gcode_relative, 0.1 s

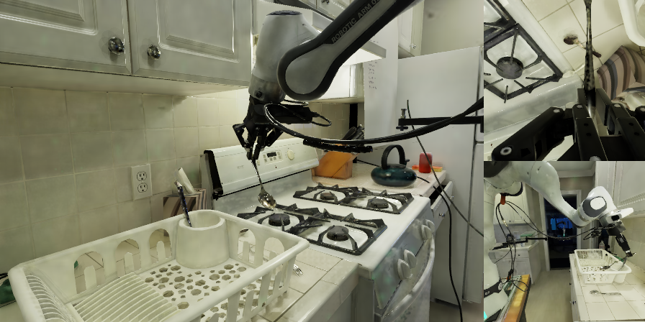R 692 -151 267, 37 -30 -88, 69 72 4, 13. Camera 368 530 365, 46 -88 -15, -89 -46 -2

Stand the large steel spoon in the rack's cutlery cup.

G91 G1 X11.2 Y7.0 Z6.6 A-1.7 B-1.9 C1.1 S0.1
